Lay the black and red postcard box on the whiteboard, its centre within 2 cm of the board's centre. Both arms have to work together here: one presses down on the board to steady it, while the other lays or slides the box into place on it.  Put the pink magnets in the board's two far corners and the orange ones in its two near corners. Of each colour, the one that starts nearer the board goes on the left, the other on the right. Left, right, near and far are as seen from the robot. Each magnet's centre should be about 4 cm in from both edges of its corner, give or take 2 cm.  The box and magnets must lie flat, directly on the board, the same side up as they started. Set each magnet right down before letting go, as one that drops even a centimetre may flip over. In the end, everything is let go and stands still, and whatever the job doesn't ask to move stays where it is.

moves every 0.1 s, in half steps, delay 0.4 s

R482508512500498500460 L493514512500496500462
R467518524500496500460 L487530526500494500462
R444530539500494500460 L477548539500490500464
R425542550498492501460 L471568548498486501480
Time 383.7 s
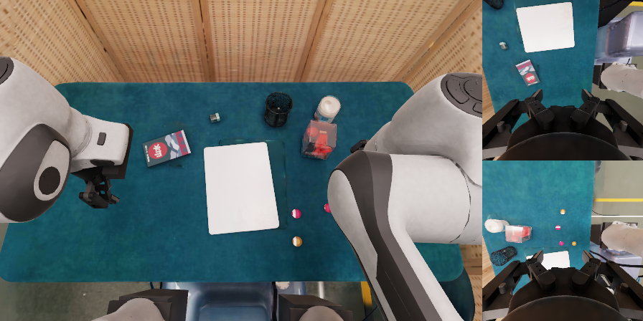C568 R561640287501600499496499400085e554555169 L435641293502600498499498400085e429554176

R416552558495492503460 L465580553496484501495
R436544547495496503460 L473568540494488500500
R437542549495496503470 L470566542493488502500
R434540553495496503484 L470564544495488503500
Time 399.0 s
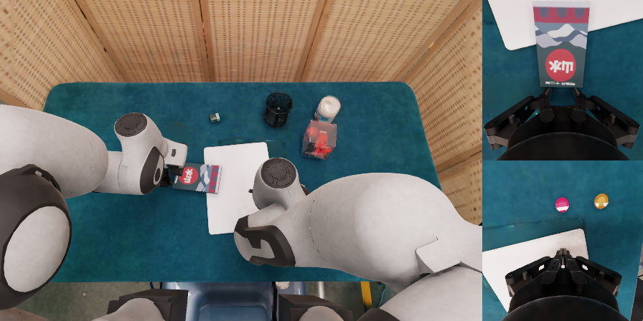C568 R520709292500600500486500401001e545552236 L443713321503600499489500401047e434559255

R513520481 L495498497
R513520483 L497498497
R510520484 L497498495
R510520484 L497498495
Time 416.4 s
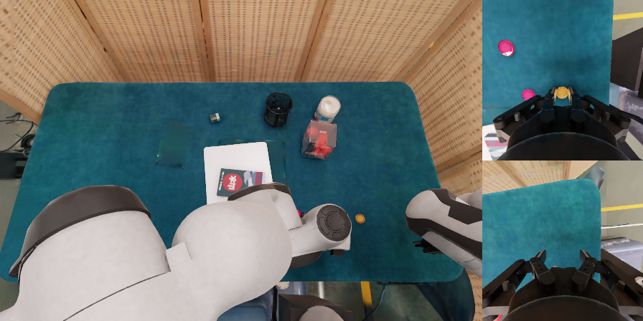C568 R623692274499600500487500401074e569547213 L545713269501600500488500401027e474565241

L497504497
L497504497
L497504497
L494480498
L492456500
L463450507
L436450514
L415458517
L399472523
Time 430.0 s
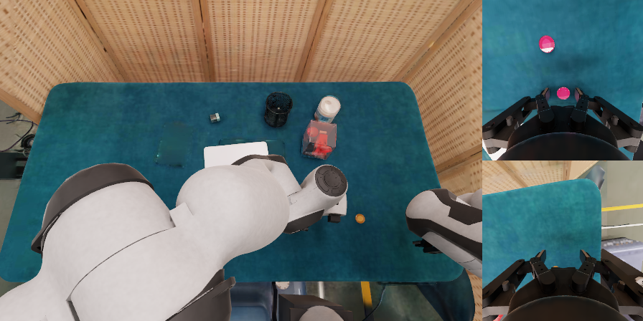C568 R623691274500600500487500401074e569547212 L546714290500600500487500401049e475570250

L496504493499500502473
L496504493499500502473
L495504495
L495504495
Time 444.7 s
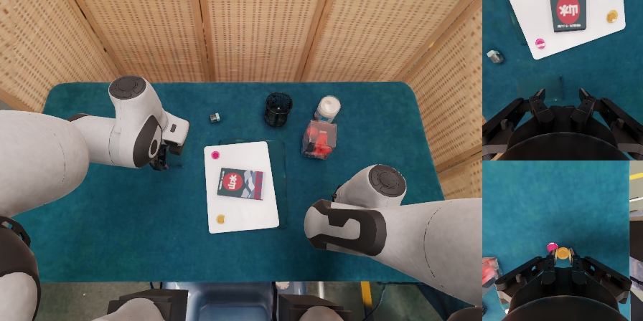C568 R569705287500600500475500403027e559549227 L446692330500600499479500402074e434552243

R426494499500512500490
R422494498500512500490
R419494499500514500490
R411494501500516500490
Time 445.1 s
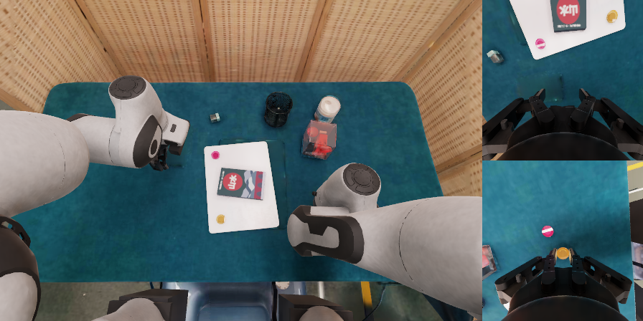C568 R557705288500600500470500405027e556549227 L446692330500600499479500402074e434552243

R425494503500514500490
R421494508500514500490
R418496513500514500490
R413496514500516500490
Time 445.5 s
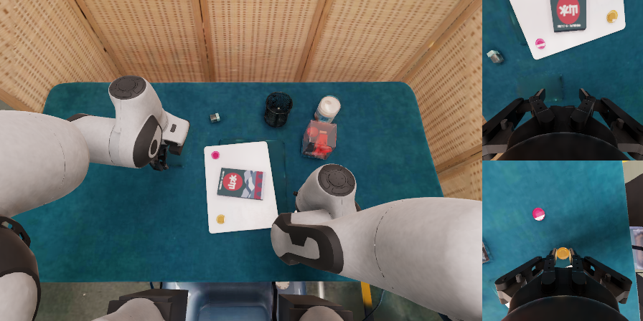C568 R545705287500600500465500406027e553549227 L446692330500600499479500402074e434552243

R428500514498512499490
R437510510496512499490
R449520511496510499490
R454526510494510498490
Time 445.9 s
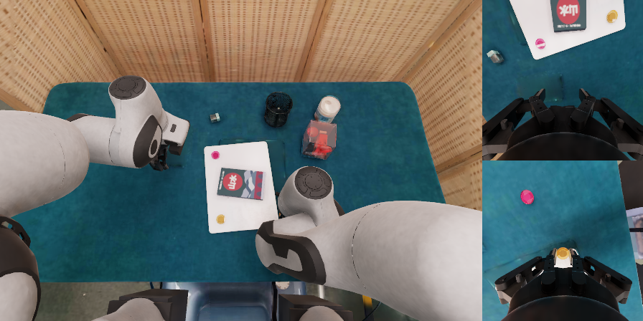C568 R534704287500600501461501408027e551549226 L446692330500600499479500402074e434552243

R464528509494508498490
R475536510494508498490
R485540510494506498490
R489544511496506499490
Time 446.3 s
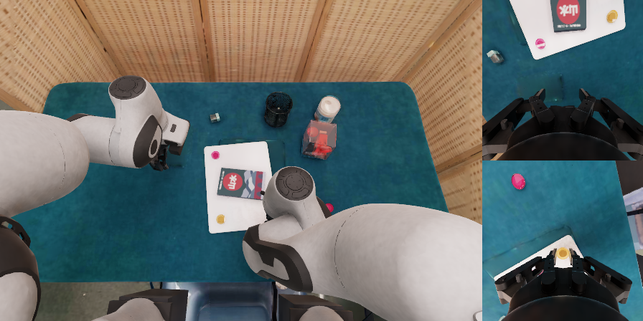C568 R525703287499600502457502410027e549549226 L446692330500600499479500402074e434552243

R489540511496506499490
R489538511496506499490
R488536513496506499490
R491534512
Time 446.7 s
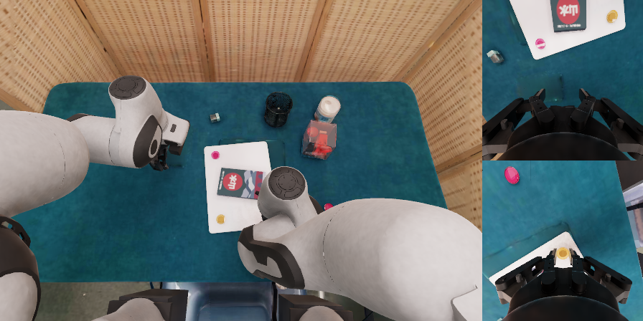C568 R523705287499600501456501410027e547550228 L446692330500600499479500402074e434552243

R495534511
R495530509
R493526511
R493522511
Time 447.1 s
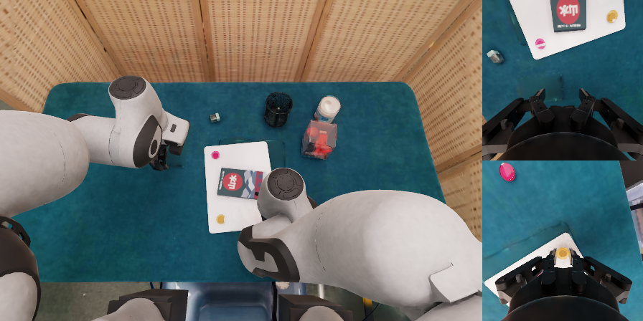C568 R523708287500600501456500410027e545551232 L446692330500600499479500402074e434552243

R493520512
R493518512
R493518512
R493518512
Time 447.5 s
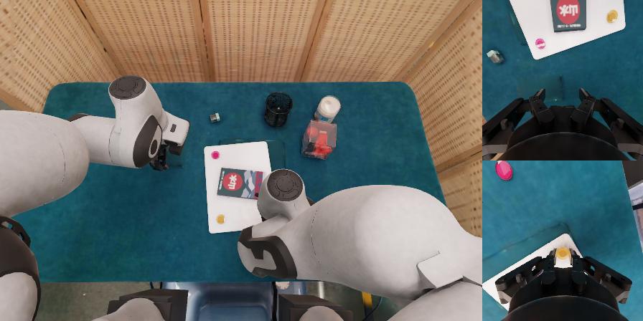C568 R523709286500600500456500410027e545552234 L446692330500600499479500402074e434552243

R493518512
R493518512
R493518511
R494516509
R497510505
R497504503
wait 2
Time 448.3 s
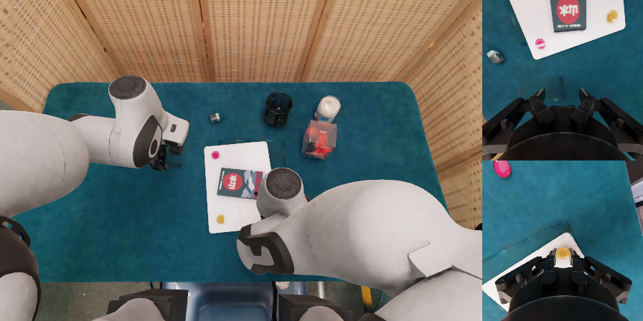C568 R523711287500600500454500411027e544552235 L446692330500600499479500402074e434552243

hold
R500500500500500500522
R500498500500500500522
R500498500500500500522
R500498500500500500516
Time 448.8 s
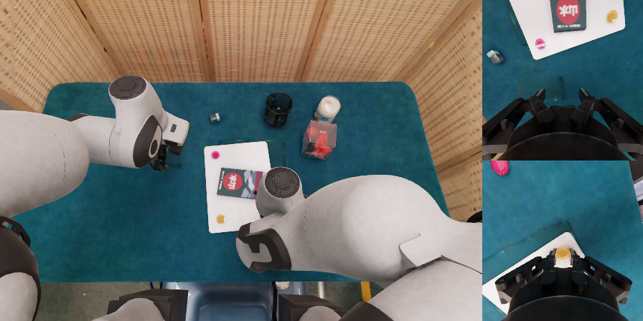C568 R522712288500600500454500411027e543553237 L446692330500600499479500402074e434552243

R510478501500500500529
R519460499500500500525
R549456503500500500525
R576454504500498500515
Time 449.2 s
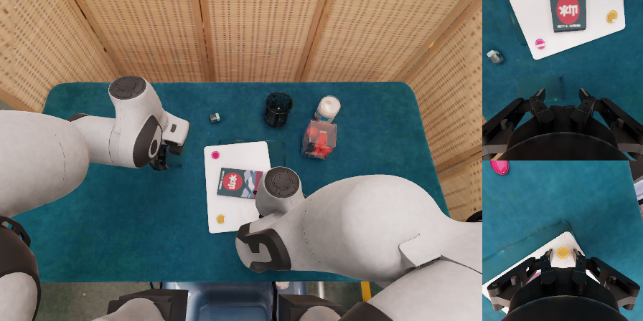C568 R522712288500600500454500411047e543553237 L446692330500600499479500402074e434552243

R588456503
R604462499
R608470491
R605474487
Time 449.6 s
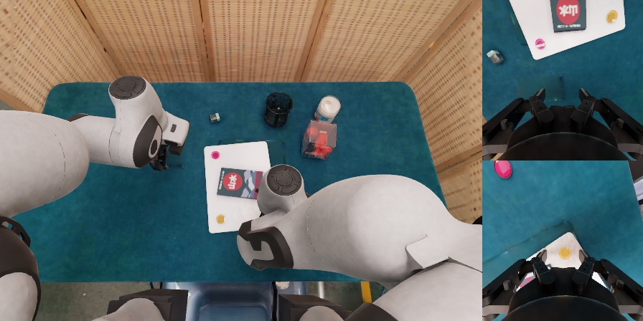C568 R524711289500600500452500412072e544553236 L446692330500600499479500402074e434552243

R604476484
R601478486
R599476487
R599476487
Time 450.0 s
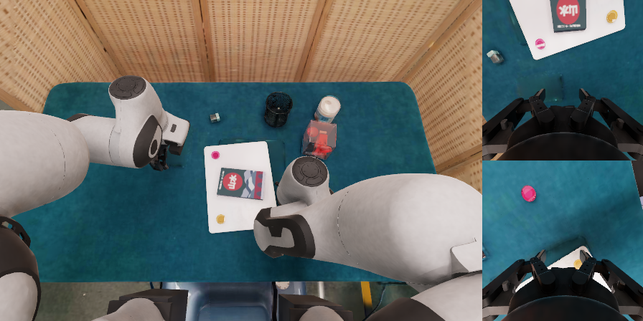C568 R538708293500600500452500412074e549551235 L446692330500600499479500402074e434552243

R596476488
R587478490
R563478490
R550486493
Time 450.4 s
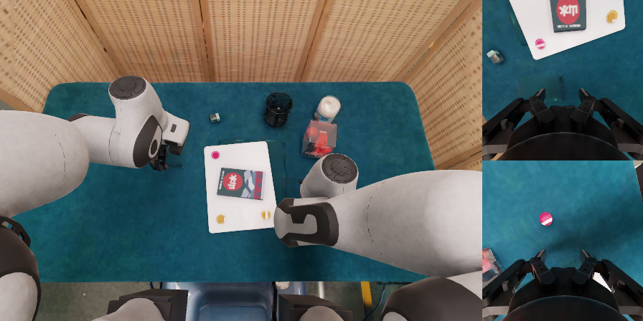C568 R553708294501600500452500412074e553551235 L446692330500600499479500402074e434552243

R537494493
R533500494499494502500
R532504496
R530508498
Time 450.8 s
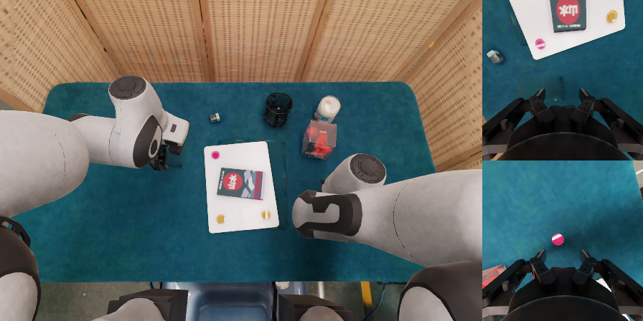C568 R566708294501600500452500412074e557551235 L446692330500600499479500402074e434552243

R523514498
R517518498
R511522499
R506522500
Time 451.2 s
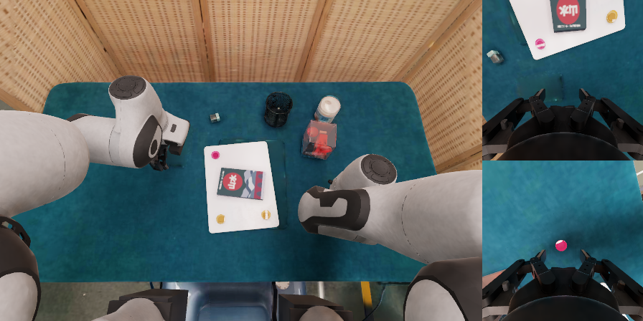C568 R570708294500600500452500412074e558551235 L446692330500600499479500402074e434552243

R504522499
R504514499
R504508499
R504502499
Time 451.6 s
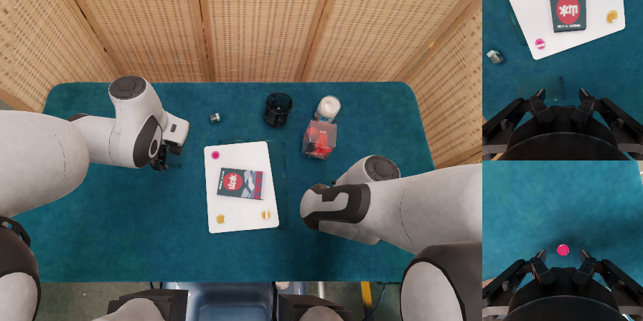C568 R572710294500600500452500412074e558552238 L446692330500600499479500402074e434552243

R504498499
R504498499
R504498499
R504498499
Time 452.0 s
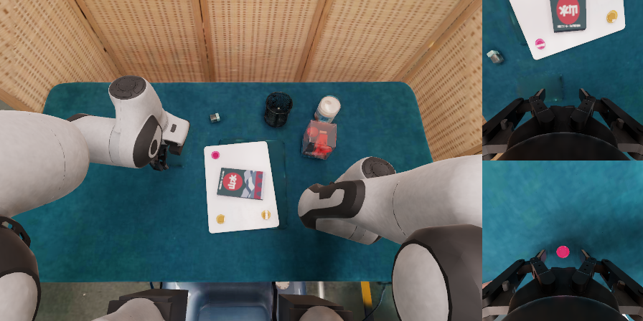C568 R572713294500600500452500412074e558554241 L446692330500600499479500402074e434552243

hold
hold
hold
hold
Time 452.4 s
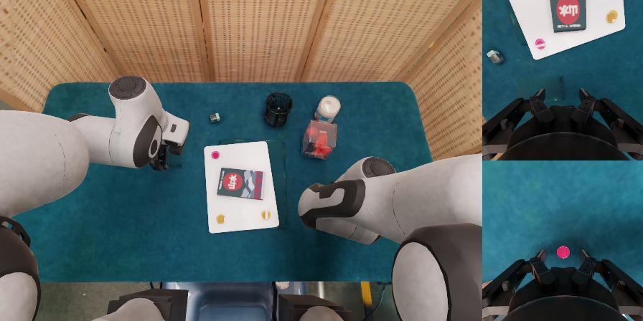C568 R573713294500600500453500412074e559554241 L446692330500600499479500402074e434552243

hold
hold
hold
R498498499500500500460
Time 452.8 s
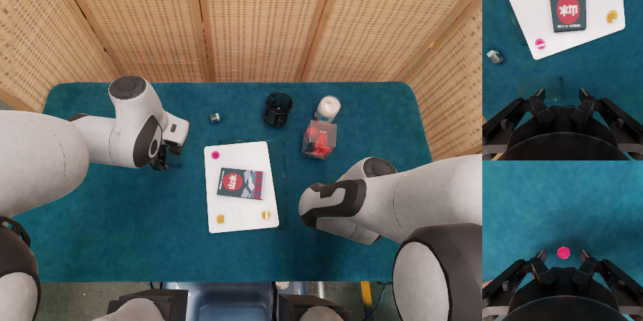C568 R573713294500600500454500411074e559554241 L446692330500600499479500402074e434552243

R499498498500500500460
R499498498500500500460
R499498498500500500460
R499498498500500500460
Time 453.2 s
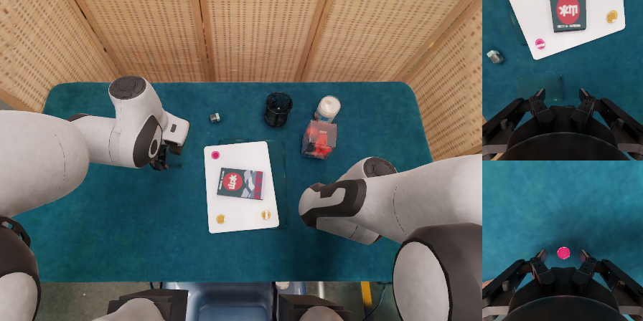C568 R573713294500600500454500411074e559554241 L446692330500600499479500402074e434552243

R499498498500500500467
R499498498500500500473
R499498498500500500473
R499498498500500500473
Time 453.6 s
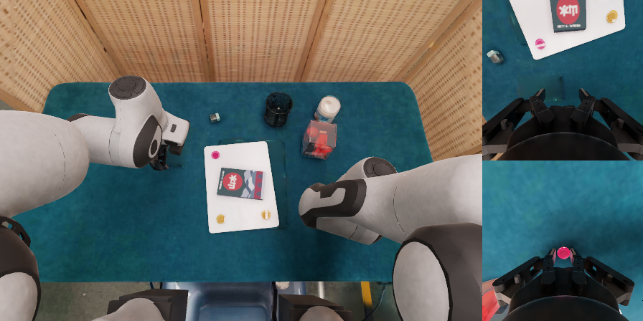C568 R573713294500600500454500411030e559554241 L446692330500600499479500402074e434552243

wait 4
R496474499
R494448500
R472442519
R448442538
R428450553
R421466562
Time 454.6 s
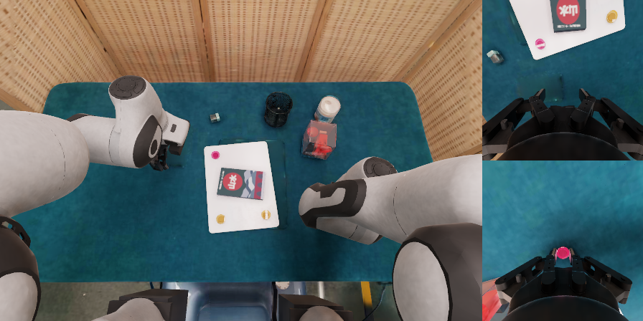C568 R573712294500600500455500411027e559554241 L446692330500600499479500402074e434552243

R420482566
R424492567
R445500552
R448508555494504498490
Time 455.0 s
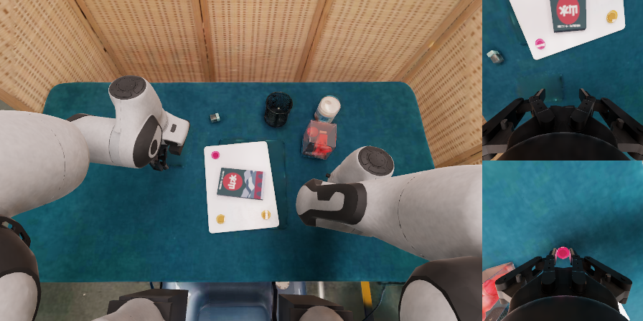C568 R567706299500600501455501411027e557551235 L446692330500600499479500402074e434552243

R445514558495504497490
R437514566495504497490
R446516556495504497490
R443516559495504497490
